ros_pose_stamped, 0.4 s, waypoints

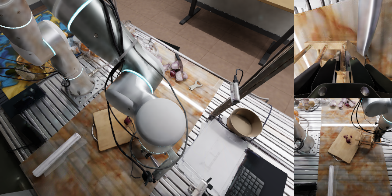R 624 2 113, 1 0 -100, -18 -98 0, 10. Camera 658 -83 790, -31 34 -89, 75 67 0
pose: {position: {x: 0.6243, y: 0.0021, z: 0.1128}, orientation: {x: -0.996, y: 0.088, z: -0.003, w: 0.001}}
gripper: {position: 0.0101}

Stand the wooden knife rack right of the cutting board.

pose: {position: {x: 0.5716, y: -0.2547, z: 0.1090}, orientation: {x: -0.995, y: 0.103, z: -0.002, w: -0.003}}
gripper: {position: 0.0000}
